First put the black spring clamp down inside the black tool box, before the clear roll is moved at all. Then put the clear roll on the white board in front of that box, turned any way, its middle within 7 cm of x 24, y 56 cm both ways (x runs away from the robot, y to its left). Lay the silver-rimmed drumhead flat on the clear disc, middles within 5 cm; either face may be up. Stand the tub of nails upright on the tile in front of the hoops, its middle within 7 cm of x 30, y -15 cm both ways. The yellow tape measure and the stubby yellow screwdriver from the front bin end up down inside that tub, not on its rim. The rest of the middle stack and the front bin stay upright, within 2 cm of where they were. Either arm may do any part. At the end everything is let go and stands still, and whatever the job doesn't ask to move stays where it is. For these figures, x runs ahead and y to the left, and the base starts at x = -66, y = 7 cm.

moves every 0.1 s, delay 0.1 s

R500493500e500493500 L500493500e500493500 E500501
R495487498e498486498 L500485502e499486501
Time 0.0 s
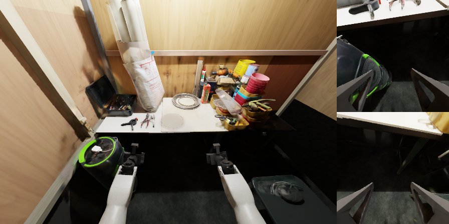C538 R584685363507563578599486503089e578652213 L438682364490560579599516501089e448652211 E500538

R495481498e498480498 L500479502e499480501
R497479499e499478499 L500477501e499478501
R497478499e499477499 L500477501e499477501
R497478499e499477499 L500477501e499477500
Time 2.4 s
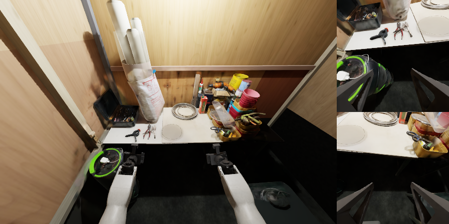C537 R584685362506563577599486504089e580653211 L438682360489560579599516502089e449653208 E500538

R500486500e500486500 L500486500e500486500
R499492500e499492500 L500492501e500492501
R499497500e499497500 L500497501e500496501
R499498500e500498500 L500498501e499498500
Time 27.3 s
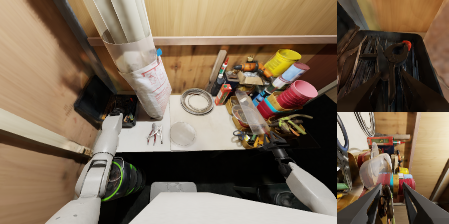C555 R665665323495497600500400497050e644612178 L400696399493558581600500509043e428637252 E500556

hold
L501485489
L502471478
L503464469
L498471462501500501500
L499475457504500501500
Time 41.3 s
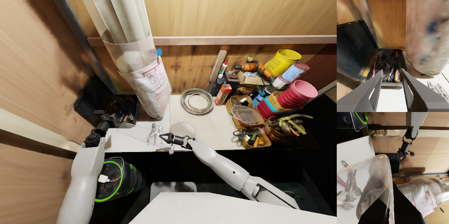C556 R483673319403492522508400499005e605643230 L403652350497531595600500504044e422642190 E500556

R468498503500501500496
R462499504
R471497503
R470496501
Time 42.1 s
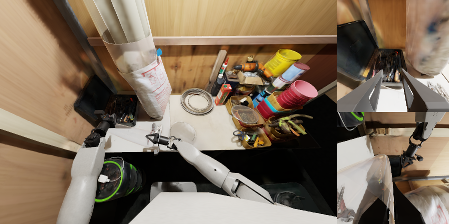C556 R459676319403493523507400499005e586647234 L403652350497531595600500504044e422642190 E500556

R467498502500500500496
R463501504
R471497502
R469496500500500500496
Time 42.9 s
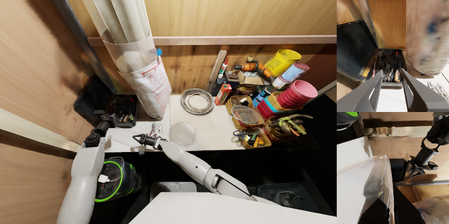C556 R436680319403495523505400500005e566647239 L403652350497531595600500504044e422642190 E500556

R481510502500501499496
R483517504500501497496e483494512
R489509502e492495510
R494506502500500499496
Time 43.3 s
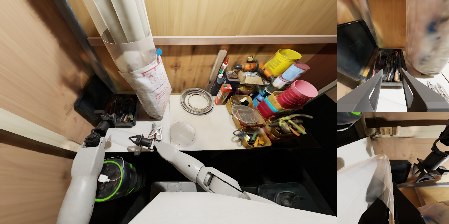C556 R429686318403498523502400500005e559646241 L403652350497531595600500504044e422642190 E500556

R496504504
R496507504500501499496
R496506502
R497505502
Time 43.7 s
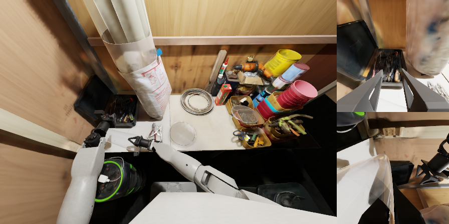C556 R427689319403499524501400501005e557645243 L403652350497531595600500504044e422642190 E500556

R497502502500501499496
R496502502e499496507
R496503501e499496508
R498503502
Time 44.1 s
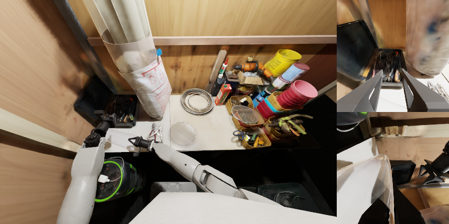C556 R426691319403500525501400501005e555645244 L403652350497531595600500504044e422642190 E500556

R500501503
R500499502
R500499502
R500499502
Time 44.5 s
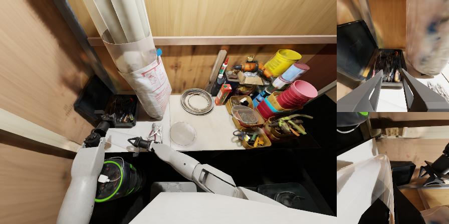C556 R426692319403499524501400500005e555644245 L403652350497531595600500504044e422642190 E500556

R500498501
R500498501
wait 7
R501499500500500500540
R501499500500500500540
R500499500500500500540
R499498500500500500540
R499498499500499500540
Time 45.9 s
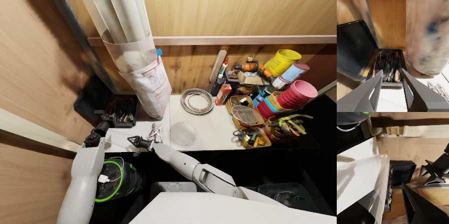C556 R426692319403499525501400500052e555644245 L403652350497531595600500504044e422642190 E500556

R499498499500499500530
R500498500500500500513
hold
hold
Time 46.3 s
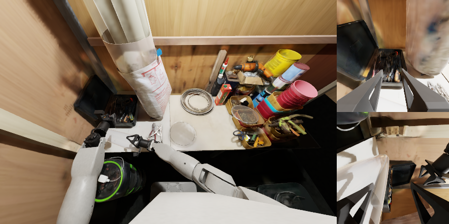C556 R426692319403499525501400500088e555644245 L403652350497531595600500504044e422642190 E500556

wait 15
R515498497
R529498493
R533498492
R540509491
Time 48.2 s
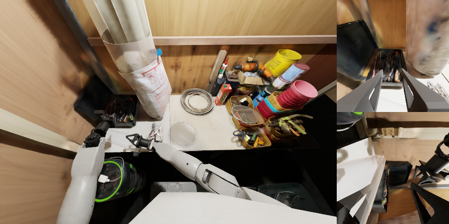C556 R429687319403497524503400498088e560645244 L403652350497531595600500504044e422642190 E500556

R541509489
R534502491
R532495492500502500496
R535491492500503500500
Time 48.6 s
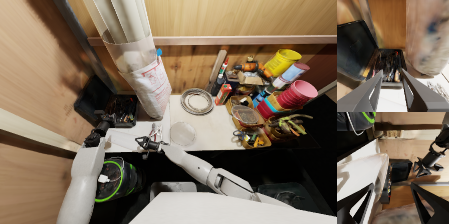C556 R444691316403500525500400499088e574647239 L403652350497531595600500504044e422642190 E500556

R533490490500503501500
R534491491499505500500
R537488494499508499500
R539485493499509499500
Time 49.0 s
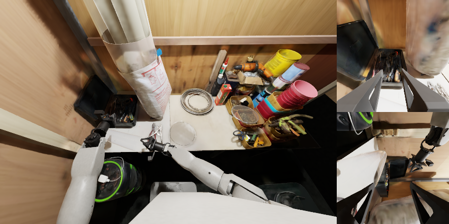C556 R453686313404498528501400499085e584647234 L403652350497531595600500504044e422642190 E500556

R524491493500505500500
R524495496499507500500
R531496502499512500500
R530491501500511501500
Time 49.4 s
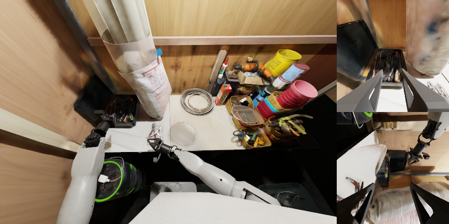C556 R467682313409500541500400499085e595647225 L403652350497531595600500504044e422642190 E500556

R532498497499511500493e521494480
R537501503499513499493
R538501505499513499500
R537499505499513500500
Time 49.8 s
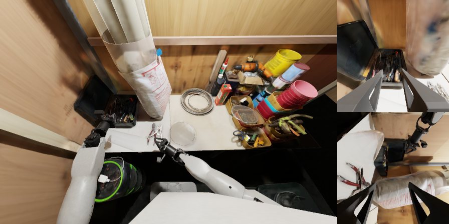C556 R479680315417499556501400499078e602646217 L403652350497531595600500504044e422642190 E500556

R535499503499513500500
R535500502499512500500
R535499502499512500491
R539500505499513499491
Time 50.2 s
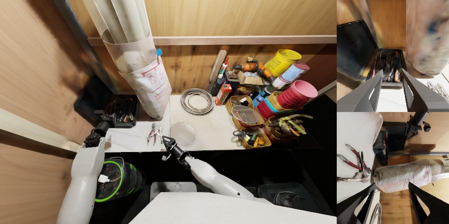C556 R492679317428499570500400500076e607644210 L403652350497531595600500504044e422642190 E500556

R537499505499513499495
R535499503499513500500
R536499503499513500500
R535500503499513500500
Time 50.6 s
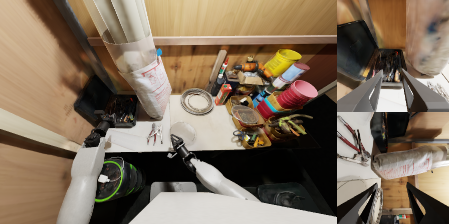C556 R505679320441500580500400500069e610643204 L403652350497531595600500504044e422642190 E500556

R536499504499513500492 L500498500
R537499504499513500492
R535498503499512500495
R536499503499513499500
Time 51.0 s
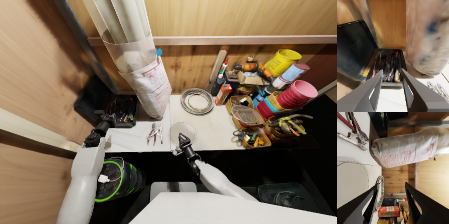C556 R521678324458502591500400502061e612641197 L403652350497531595600500504044e422642190 E500556

R537498504500513499500
R534498504500513500500
R535499504499513500492
R536499504499513500492
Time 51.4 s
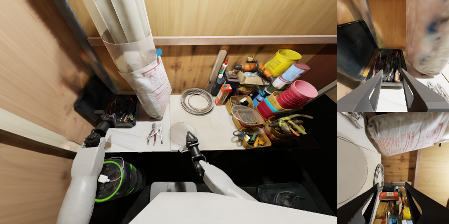C556 R536678326476503597498400502059e612640193 L403652350497531595600500504044e422642190 E500556

R534498504500513500495
R533498505500513500491
R533499505499513501491
R533499505499513501495
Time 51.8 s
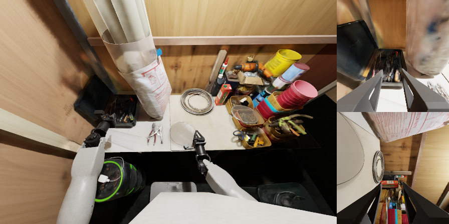C556 R551678329494503600498400503046e611640190 L403652350497531595600500504044e422642190 E500556

R534500507500513500500
R534501508500514500500
R532500508500513500500
R533502508499515499500
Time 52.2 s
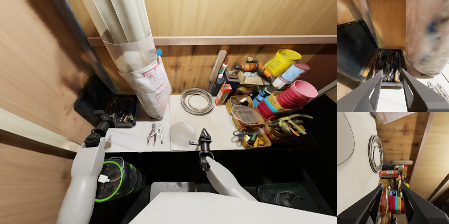C556 R564676333512502599499400503044e607642188 L403652350497531595600500504044e422642190 E500556

R534502510499517499500e469509499
R521502507499512499500e468508496
R519502507499513500500
R523506507498515499500
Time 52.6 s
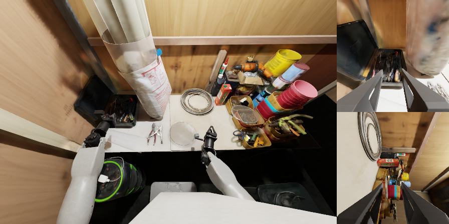C556 R578677337531502595498400503044e599644188 L403652350497531595600500504044e422642190 E500556

R519503507499511499500
R523501511500512499500e461508507
R528499515500516498500e449510513
R524501511500515499500e450508510
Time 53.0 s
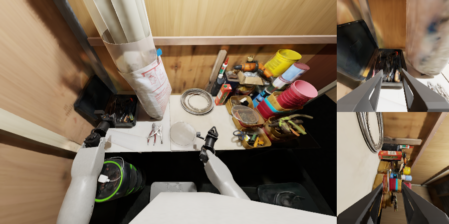C556 R586679338546503588496400506044e590647190 L403652350497531595600500504044e422642190 E500556

R519506512499515500500e452507519
R522506514499516500500
R516504511499512501500
R519498515500512499500e465502526
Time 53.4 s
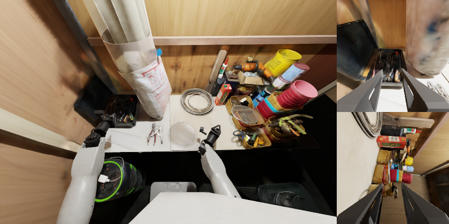C556 R595683342564504577496400509044e573650197 L403652350497531595600500504044e422642190 E500556

R529499515500516497500e459500534
R523504510499514499500e460499529
R511504516500512501500
R516499518501514499500
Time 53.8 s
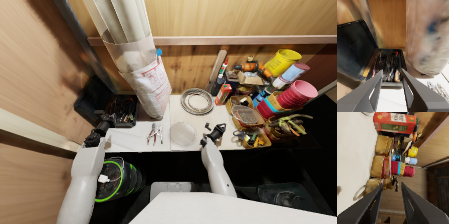C556 R607684346577503564494401511044e563651208 L403652350497531595600500504044e422642190 E500556

R519503512499512500500
R519499516500508500500e483494533
R525497517501507498500e489494534
R526506512499508500500
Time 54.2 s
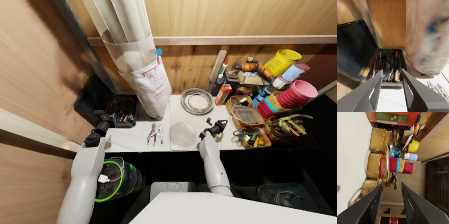C556 R615684352585500552494401511044e556650220 L403652350497531595600500504044e422642190 E500556

R516504513
R514500513
R515498511e499496516
R516499508e497495514
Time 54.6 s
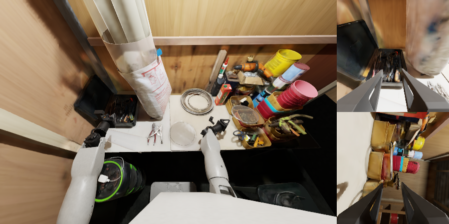C556 R621687356588502548496401513044e555649229 L403652350497531595600500504044e422642190 E500556

R512500506
R506500507
R503499507
R506498505
